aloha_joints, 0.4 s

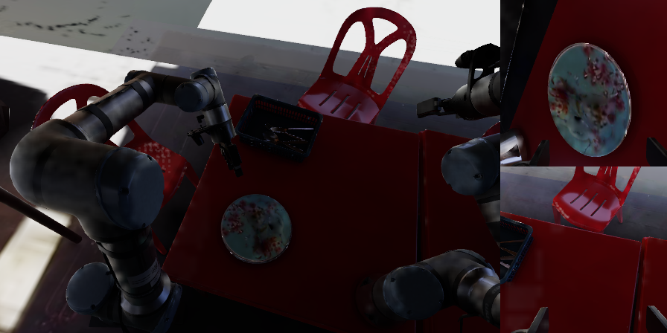R joints -72 -54 -113 -77 81 17, 378 -447 412, 46 -2 -89, -2 -100 1, 87. L joints -103 -109 -98 -101 65 -120, 354 52 145, -63 -30 -72, 65 31 -70, 87. Camera -103 -2 997, 49 1 -87, 1 -100 0
[-1.791, -1.900, -1.709, -1.761, 1.127, -2.087, 1.00, -1.259, -0.947, -1.968, -1.341, 1.414, 0.289, 1.00]

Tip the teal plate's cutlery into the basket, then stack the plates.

[-1.789, -1.886, -1.697, -1.782, 1.127, -2.085, 1.00, -1.259, -0.947, -1.968, -1.341, 1.414, 0.289, 1.00]
